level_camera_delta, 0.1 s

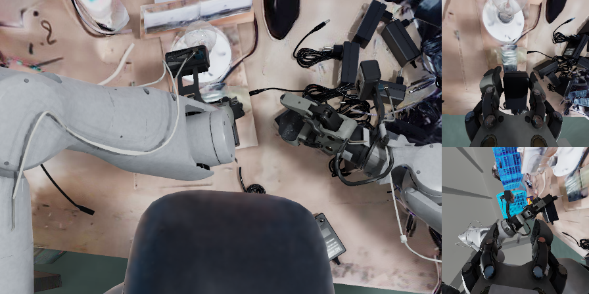R 101 1020 235, -86 19 48, 8 97 -23, 69. L -5 1143 269, 11 90 42, 97 -20 17, 53. Camera 1280, 0 99 17, 100 0 0

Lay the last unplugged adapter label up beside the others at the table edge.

R500500500500500500501 L492495506501497482459
